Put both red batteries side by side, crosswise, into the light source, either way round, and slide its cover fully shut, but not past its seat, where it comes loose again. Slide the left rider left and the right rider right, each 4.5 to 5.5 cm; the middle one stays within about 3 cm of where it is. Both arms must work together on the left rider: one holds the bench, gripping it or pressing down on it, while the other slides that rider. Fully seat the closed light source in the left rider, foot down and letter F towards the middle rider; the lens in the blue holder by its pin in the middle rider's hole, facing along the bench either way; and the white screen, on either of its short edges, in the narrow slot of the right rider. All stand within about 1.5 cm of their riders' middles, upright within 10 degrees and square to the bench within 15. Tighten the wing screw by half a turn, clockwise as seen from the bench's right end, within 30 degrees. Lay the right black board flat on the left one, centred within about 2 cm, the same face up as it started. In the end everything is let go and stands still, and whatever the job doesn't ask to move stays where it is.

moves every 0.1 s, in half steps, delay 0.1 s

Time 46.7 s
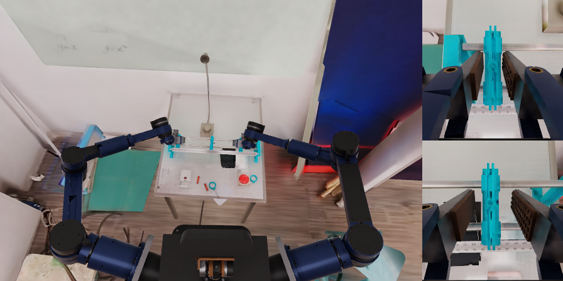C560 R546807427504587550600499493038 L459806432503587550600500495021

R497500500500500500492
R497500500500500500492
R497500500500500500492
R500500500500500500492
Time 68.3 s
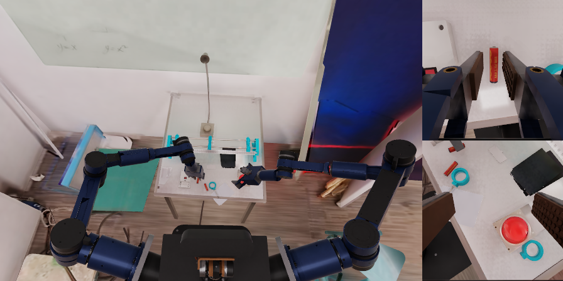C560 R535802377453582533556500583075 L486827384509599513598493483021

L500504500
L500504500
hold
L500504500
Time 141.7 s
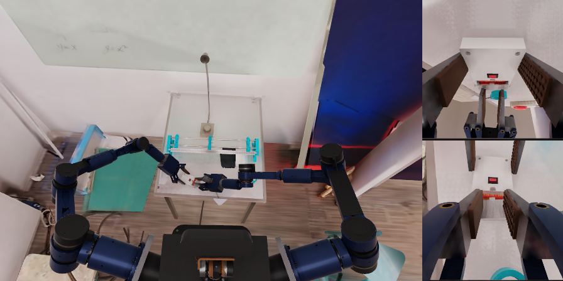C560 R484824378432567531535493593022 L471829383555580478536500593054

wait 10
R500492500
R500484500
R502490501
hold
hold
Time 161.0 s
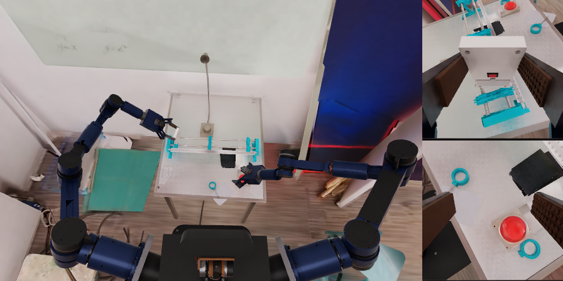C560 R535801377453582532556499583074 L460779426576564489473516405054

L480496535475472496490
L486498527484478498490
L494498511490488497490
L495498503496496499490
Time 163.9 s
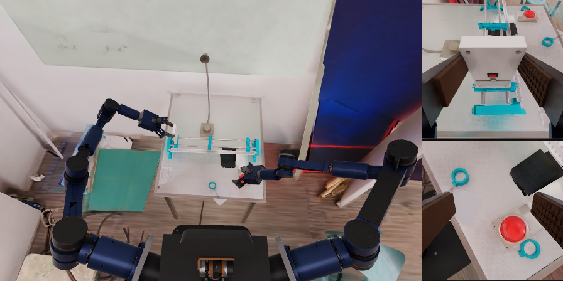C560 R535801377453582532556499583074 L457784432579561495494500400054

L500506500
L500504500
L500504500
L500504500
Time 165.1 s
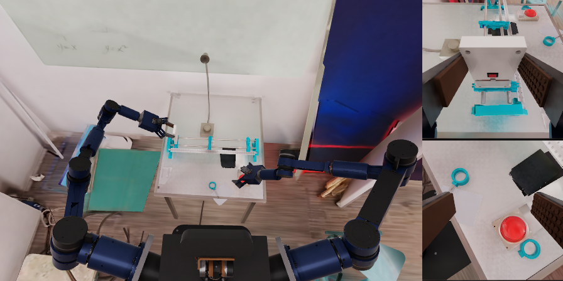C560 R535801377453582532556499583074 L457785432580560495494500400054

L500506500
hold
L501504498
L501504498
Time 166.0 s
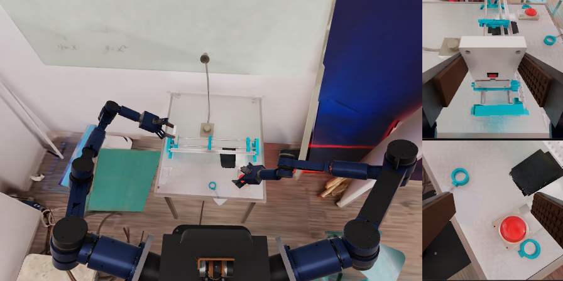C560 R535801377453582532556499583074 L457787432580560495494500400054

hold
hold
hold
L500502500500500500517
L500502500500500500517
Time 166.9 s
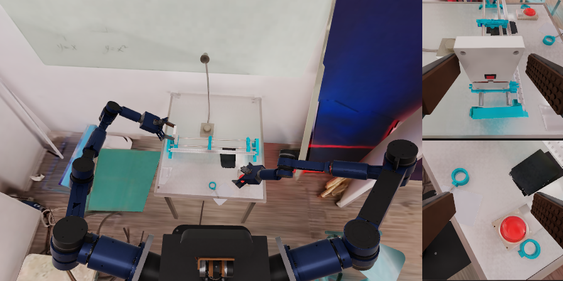C560 R535801377453582532556499583074 L458787431580560495493500400068

hold
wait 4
L476462501
L452424503
L442412505
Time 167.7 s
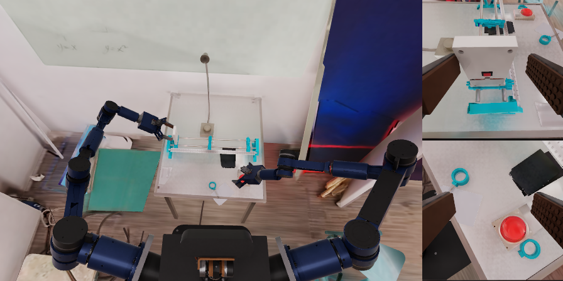C560 R535801377453582532556499583074 L454784431579560494493499400068

L438410510
L465448508
L491486505
hold
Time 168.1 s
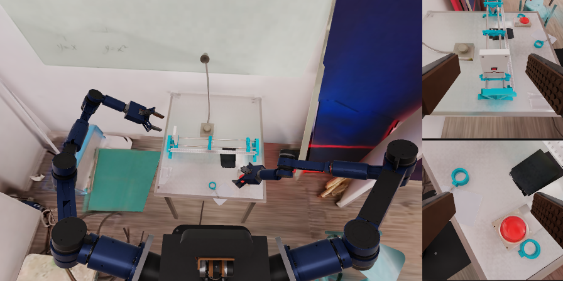C560 R535801377453582532556499583074 L445768433580560495494500400068

hold
hold
hold
L499482492500500500487
L501464483500500500487
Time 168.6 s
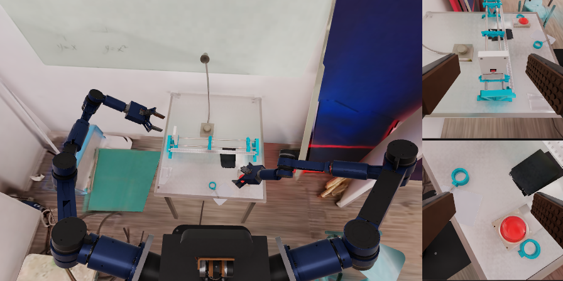C560 R535801377453582532556499583074 L446768432580560495493500400067

L500474474500500500491
L494488475
L497494472
L497496472
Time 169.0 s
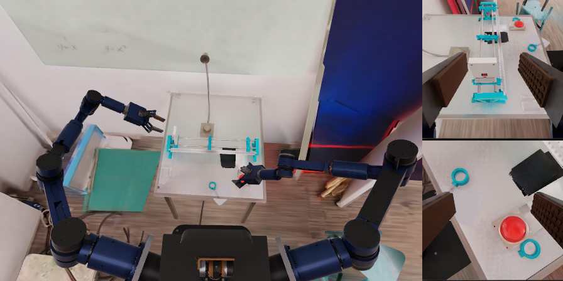C560 R535801377453582532556499583074 L446764427580560495494500400055

L497496472
L498494473
L497494475
L497496478
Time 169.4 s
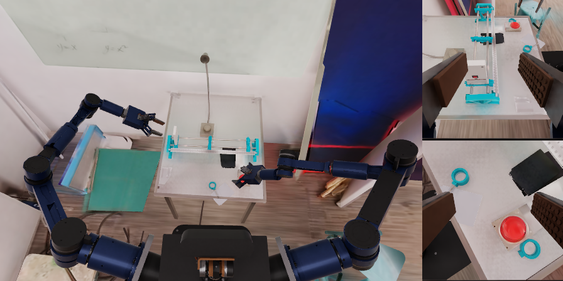C560 R535801377453582532556499583074 L446762421580560495493500400055

L498498480
L498498480
L498498480
L498498483
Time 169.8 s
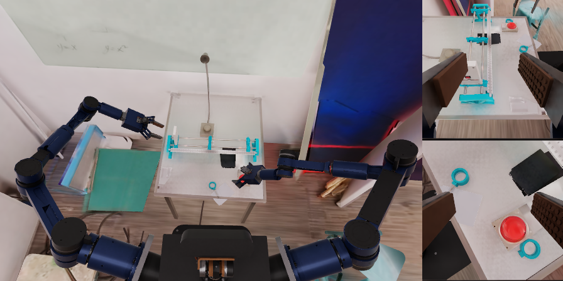C560 R535801377453582532556499583074 L446762417580560495493500400055

L500498484
L500500487
L499500489
L499498489
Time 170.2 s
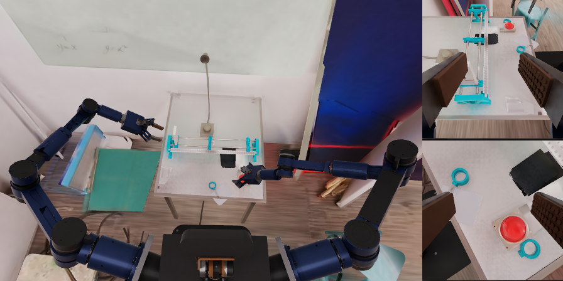C560 R535801377453582532556499583074 L446762413580560495493500400055

L499498489
L499500492
L499500492
L499500492
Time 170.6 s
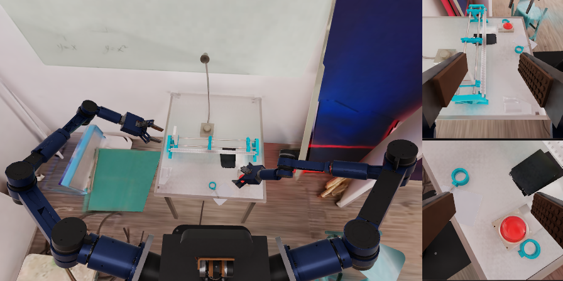C560 R535801377453582532556499583074 L446761411580560495493500400055

L499500494
L499500494
L499500494
L499500494
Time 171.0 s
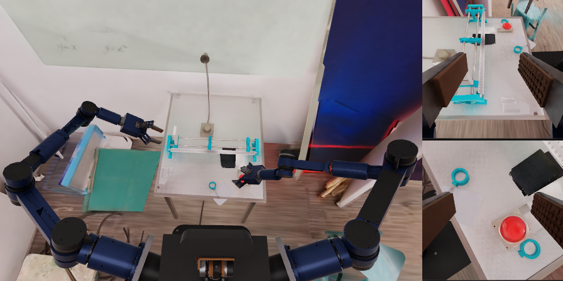C560 R535801377453582532556499583074 L446761410580560495493500400055

L501500496
L501498496
L498498496
L498500496
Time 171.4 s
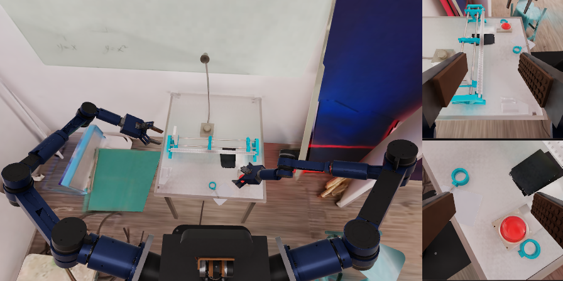C560 R535801377453582532556499583074 L446761409580560495494500400055

L499500494
L499500494
L501500496
L501500496
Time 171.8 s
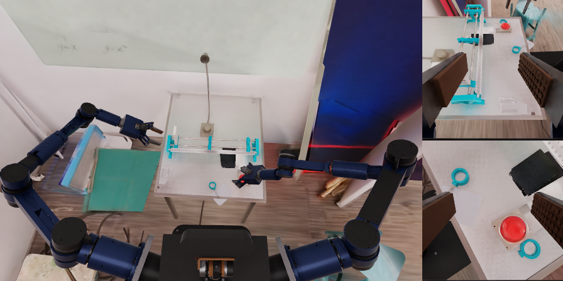C560 R535801377453582532556499583074 L446761408580560495494500400055

L500500497
L498500499
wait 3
L508510496499502502500
L530536491498506506500
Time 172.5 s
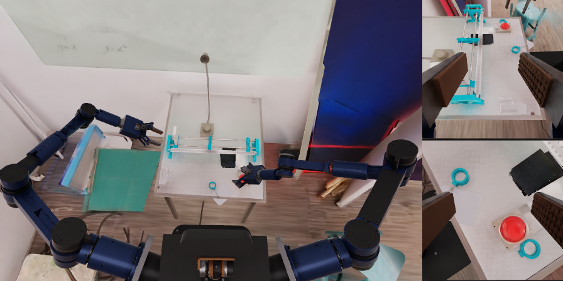C560 R535801377453582532556499583074 L445761407579561495493500400055

L559572483498510512500
L585598473499514514500
L609618457498518516500
L623626442500522516500
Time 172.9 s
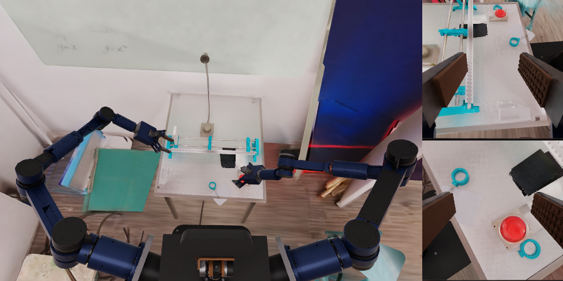C560 R535801377453582532556499583074 L459778403573568488486498401055

L633626430502524514500
L635618418502524514500
L632606411504524511500
L625590408507522508500
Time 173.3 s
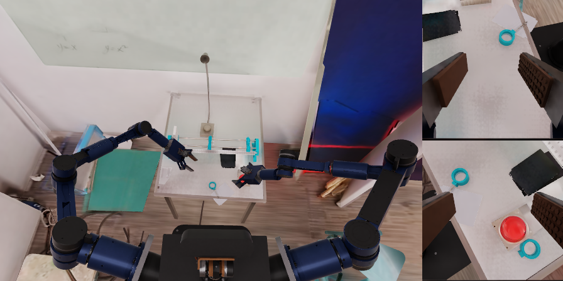C560 R535801377453582532556499583074 L487805389561576478470497405055

L603570416506518505500
L582548430503514502500
L551526456502508501500
L518510484
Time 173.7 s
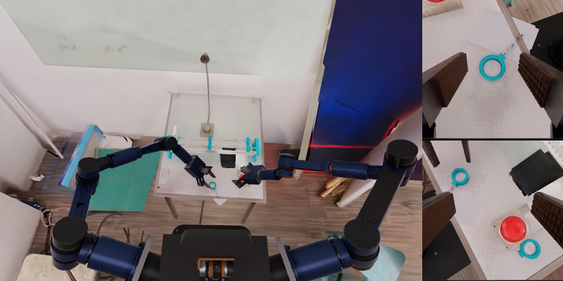C560 R535801377453582532556499583074 L507819373556579474459499409055

hold
hold
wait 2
L499518504500504500500
L497548510500508500500
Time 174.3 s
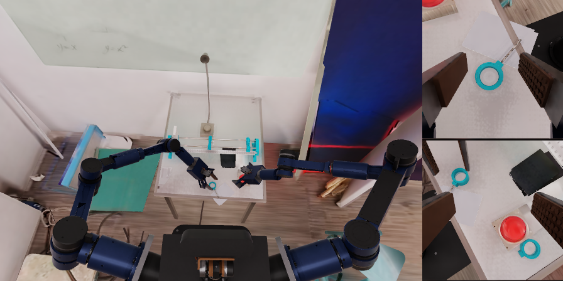C560 R535801377453582532556499583074 L508820373555579474458500409055

L496554512500508500500
L503526500
L501506498
hold
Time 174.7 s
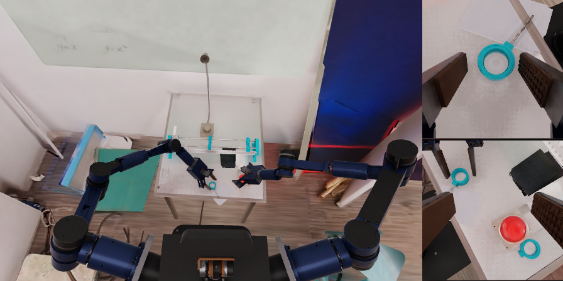C560 R535801377453582532556499583074 L507828375554579472454500411055

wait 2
L500500500500500500495
L500500500500500500495
L500500500500500500489
L500500500500500500489
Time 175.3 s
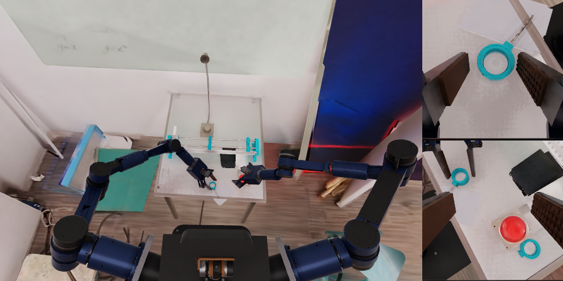C560 R535801377453582532556499583074 L507828375554579472454500411050

L500500500500500500489
L500500500500500500489
L500500500500500500489
L500500500500500500489
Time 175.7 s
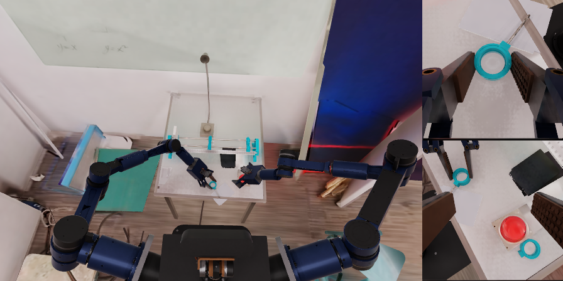C560 R535801377453582532556499583074 L507828375554579472454500411038

L500500500500500500495
L500500500500500500495
L500500500500500500495
L500500500500500500505
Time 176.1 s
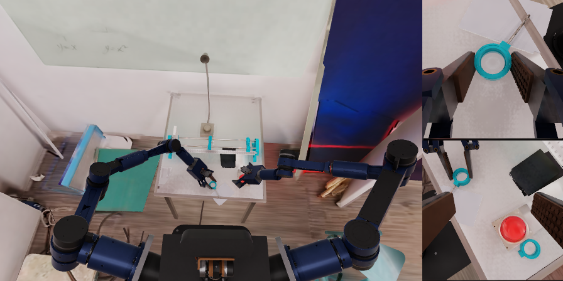C560 R535801377453582532556499583074 L507828375554579472454500411038

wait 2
L500484500
L500468500
L502478501
L499494504
hold
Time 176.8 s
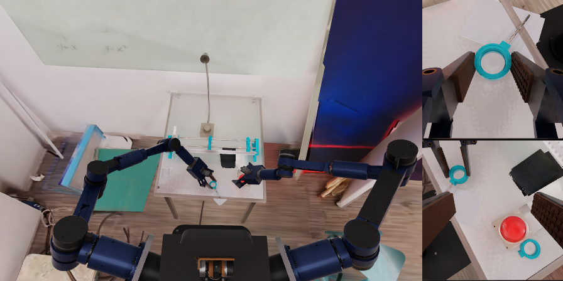C560 R535801377453582532556499583074 L507825374554579471454500411038

hold
L504498501501498498500
L516496500501496496500
L527490501500492490500
L539484503501488486500
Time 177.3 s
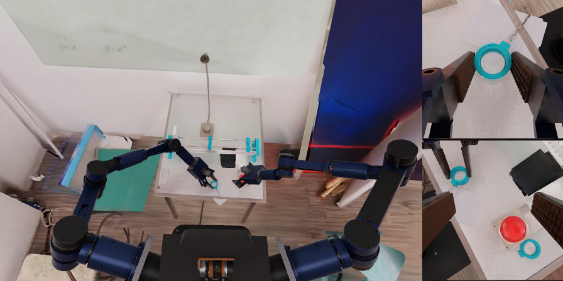C560 R535801377453582532556499583074 L510823374557578473456501410038

L547478505502486481500
L551472507503482480500
L552468511502476478500
L549466516499472479500
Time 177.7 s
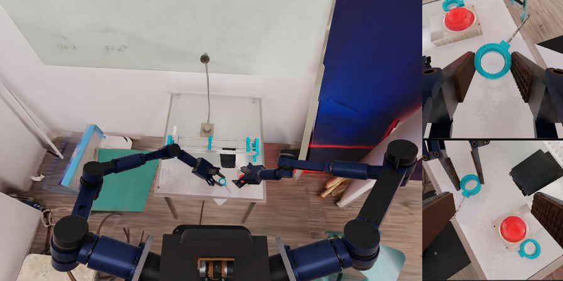C560 R535801377453582532556499583074 L521818376571569483469509405038

L538466520498470480500
L528468525498466483500
L515474530497462485500
L499482533494460488500
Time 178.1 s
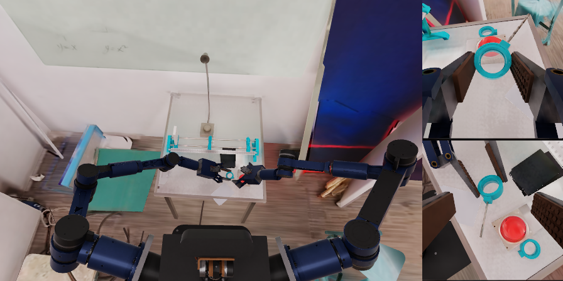C560 R535801377453582532556499583074 L529810382582557503495512401039

L482492529491458493500
L466504524490458500500
L455516515489460504500
L443524508488462508500
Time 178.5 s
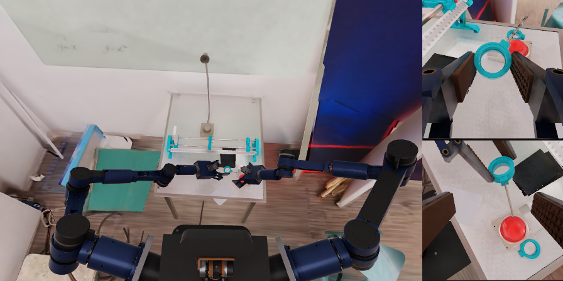C560 R535801377453582532556499583074 L524809389579555526527506404038

L430534501486462512500
L428538488484466513500
L425540478486472514500
L424542473486476517500
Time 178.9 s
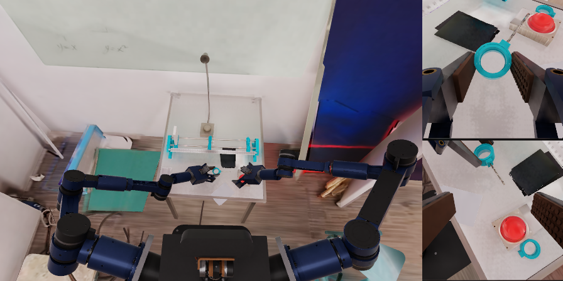C560 R535801377453582532556499583074 L509817389564565540553500415038

L427538467486478517500
L438530466489484514500
L450526470490488512500
L459518478493490509500
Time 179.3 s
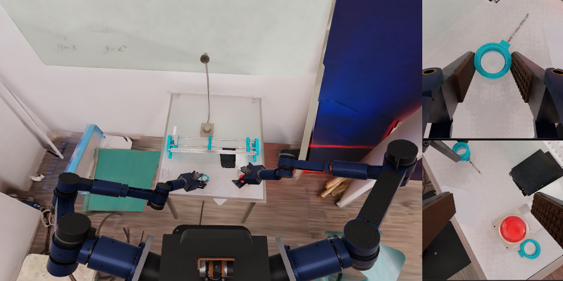C560 R535801377453582532556499583074 L494825382550576542565500424038

L478510485496496505500
L494504495
hold
hold
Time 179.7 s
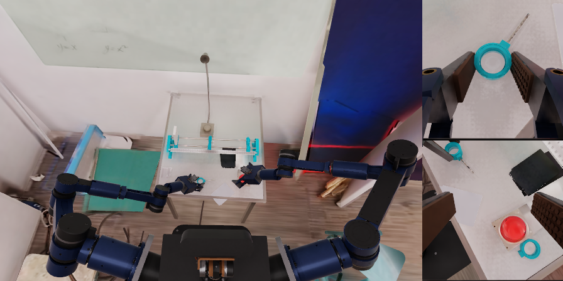C560 R535801377453582532556499583074 L490827380546579541567500426038

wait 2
L500502500
hold
L500504500
L500504500
L500504500
L500504500
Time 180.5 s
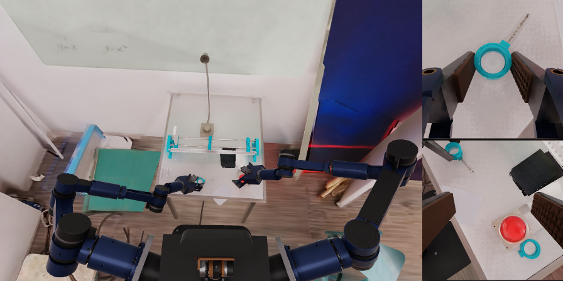C560 R535801377453582532556499583074 L489827380545579542567500426038

L500504500
L500504500
L500504500
L500504500
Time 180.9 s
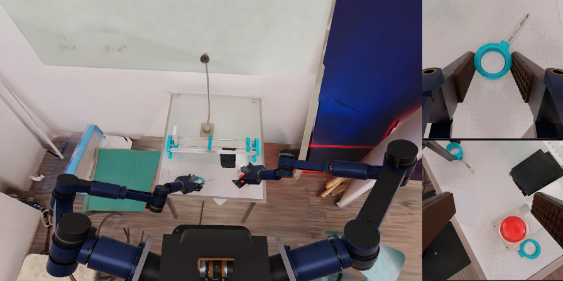C560 R535801377453582532556499583074 L489828380545579542568500426038

L498504499
L501504498
L500500500
L500500500
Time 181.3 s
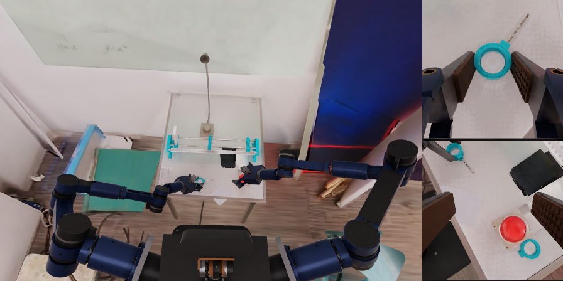C560 R535801377453582532556499583074 L489828380545579542567501426038

hold
L500500500
L497498500
hold
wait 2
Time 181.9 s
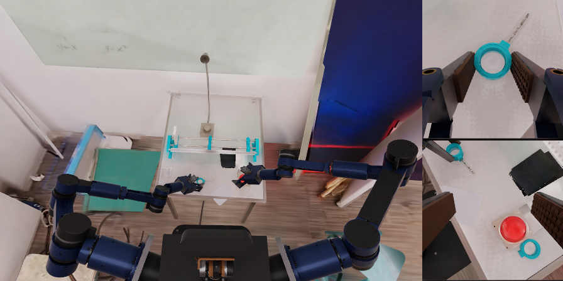C560 R535801377453582532556499583074 L489828380545579542567500426038

hold
L500500500500500500518
L500500500500500500518
L500500500500500500514
hold
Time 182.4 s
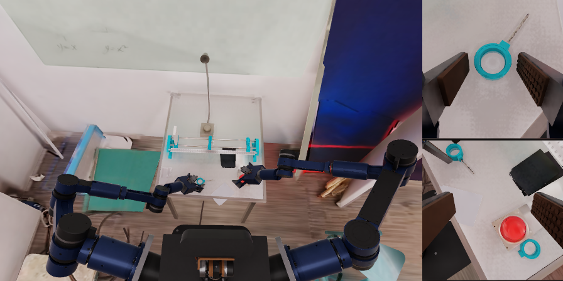C560 R535801377453582532556499583074 L489828380545579542567500426053

hold
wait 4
L500462500
L500424500
L500412503
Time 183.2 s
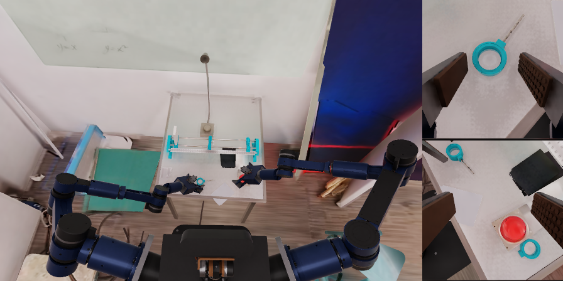C560 R535801377453582532556499583074 L489824378545579541568499426055

L500412503
L502450504519532515500
L502486504538562533500
L500500500541566535500
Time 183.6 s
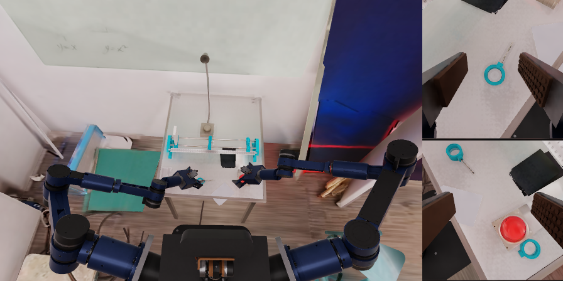C560 R535801377453582532556499583074 L490809380546579542552514416055

L501498498539568534500
L498500499521536519500
L500500500503504502500
hold
